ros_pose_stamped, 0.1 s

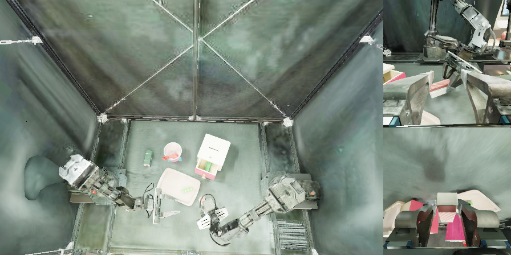R -106 -69 72, 56 27 -78, -45 89 -2, 33. L -112 67 199, 1 -100 -1, -100 -1 -1, 40. Camera -221 -1 1237, 44 1 -90, 3 -100 0
right_pose: {position: {x: -0.1058, y: -0.0691, z: 0.0718}, orientation: {x: -0.219, y: 0.918, z: 0.068, w: 0.324}}
right_gripper: {position: 0.0330}
left_pose: {position: {x: -0.1125, y: 0.0670, z: 0.1986}, orientation: {x: 0.502, y: -0.501, z: 0.502, w: 0.495}}
left_gripper: {position: 0.0395}

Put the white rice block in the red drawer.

right_pose: {position: {x: -0.1076, y: -0.0689, z: 0.0891}, orientation: {x: -0.296, y: 0.903, z: 0.090, w: 0.297}}
right_gripper: {position: 0.0206}
left_pose: {position: {x: -0.1125, y: 0.0669, z: 0.1986}, orientation: {x: 0.502, y: -0.500, z: 0.502, w: 0.496}}
left_gripper: {position: 0.0401}
